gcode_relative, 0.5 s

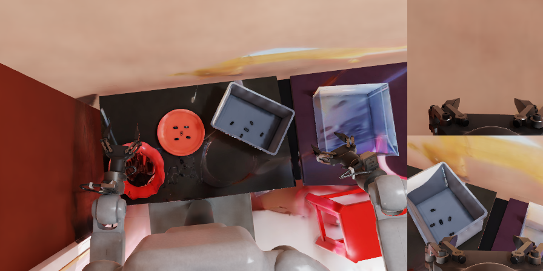R 297 -459 314, 53 21 -83, 37 -93 0, 89. L 418 210 319, 96 -15 -26, -16 -99 -1, 89. Camera 273 -44 1408, 7 -1 -100, -10 -99 0

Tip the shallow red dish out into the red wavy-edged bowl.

T1 G91 G1 X7.7 Y18.8 Z-5.1 A-1.9 B-1.2 C4.7 S29.9
